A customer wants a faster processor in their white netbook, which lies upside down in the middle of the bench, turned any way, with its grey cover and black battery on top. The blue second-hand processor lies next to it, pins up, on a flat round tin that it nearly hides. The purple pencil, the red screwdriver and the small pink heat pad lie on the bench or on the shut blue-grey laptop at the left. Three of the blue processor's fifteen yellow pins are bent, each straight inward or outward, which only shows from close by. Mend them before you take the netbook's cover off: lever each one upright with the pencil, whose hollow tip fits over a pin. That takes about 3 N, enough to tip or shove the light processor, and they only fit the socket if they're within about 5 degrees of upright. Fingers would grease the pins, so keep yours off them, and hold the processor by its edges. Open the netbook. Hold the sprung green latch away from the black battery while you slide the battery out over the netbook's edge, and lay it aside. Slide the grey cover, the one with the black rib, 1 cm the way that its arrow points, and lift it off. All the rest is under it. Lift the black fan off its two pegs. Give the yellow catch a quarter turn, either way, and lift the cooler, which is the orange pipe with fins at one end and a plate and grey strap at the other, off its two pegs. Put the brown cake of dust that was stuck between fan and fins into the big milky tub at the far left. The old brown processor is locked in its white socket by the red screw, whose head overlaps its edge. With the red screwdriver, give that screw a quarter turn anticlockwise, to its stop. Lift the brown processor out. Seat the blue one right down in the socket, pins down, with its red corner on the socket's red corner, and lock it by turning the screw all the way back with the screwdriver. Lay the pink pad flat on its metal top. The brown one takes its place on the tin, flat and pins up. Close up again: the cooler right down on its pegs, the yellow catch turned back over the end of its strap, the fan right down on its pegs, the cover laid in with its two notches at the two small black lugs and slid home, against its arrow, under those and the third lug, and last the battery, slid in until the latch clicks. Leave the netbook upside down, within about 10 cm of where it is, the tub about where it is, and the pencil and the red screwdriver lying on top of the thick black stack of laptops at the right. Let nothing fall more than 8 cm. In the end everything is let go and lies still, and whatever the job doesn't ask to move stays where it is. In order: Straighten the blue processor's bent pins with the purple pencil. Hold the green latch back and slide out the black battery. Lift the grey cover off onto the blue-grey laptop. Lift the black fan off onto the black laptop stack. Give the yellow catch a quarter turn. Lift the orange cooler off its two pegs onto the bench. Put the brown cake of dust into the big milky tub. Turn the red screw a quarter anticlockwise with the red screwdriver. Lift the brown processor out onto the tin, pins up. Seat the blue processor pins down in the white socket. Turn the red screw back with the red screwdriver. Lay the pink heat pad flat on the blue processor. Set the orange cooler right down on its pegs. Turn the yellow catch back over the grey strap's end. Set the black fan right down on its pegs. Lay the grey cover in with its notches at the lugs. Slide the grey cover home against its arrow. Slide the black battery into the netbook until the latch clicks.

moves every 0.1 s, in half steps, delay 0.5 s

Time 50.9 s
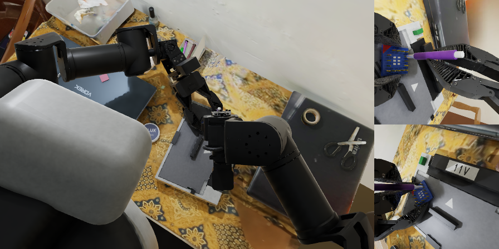C571 R521717327506589545400507499011e559658235 L519736327552546428419500441051e415671338

R519496530501540502490
R509500520501526502490
R506500510500514500490
R500498504
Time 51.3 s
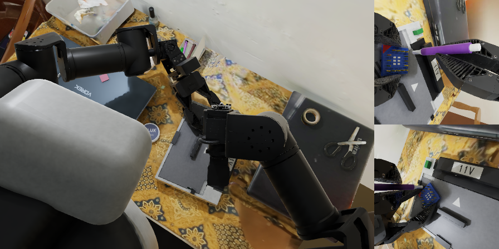C571 R524713331514588545401508515011e558658238 L519736327552546428419500441051e415671338

hold
hold
hold
R508498486497510511490
